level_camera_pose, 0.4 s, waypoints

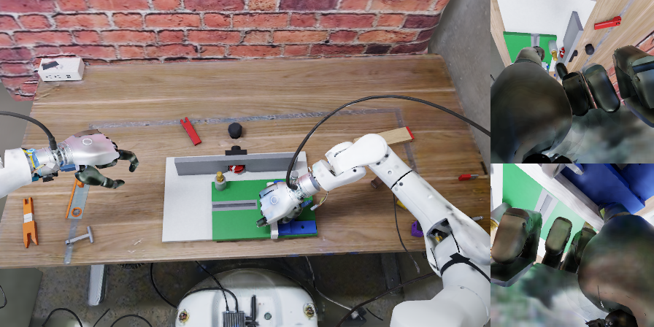R 79 1058 399, -2 97 -24, 100 3 5, 15, tips 43 -147 236, 44 -172 237, 32 -140 150, 53 -143 142, 67 -149 120. L -285 860 442, 39 92 -6, 54 -17 83, 27, tips -6 148 237, -6 184 235, 4 149 142, 22 154 132, 41 162 118. Camera 1123, 0 88 48, 100 0 0
R520765350498597476600503505015t500500500i500500500m500500500r500500500l500500500 L429715361539592494554483583027t500500500i500500500m500500500r500500500l500500500

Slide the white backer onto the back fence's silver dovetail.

R520765354498597476600503505000 L429715361539592494554483583029
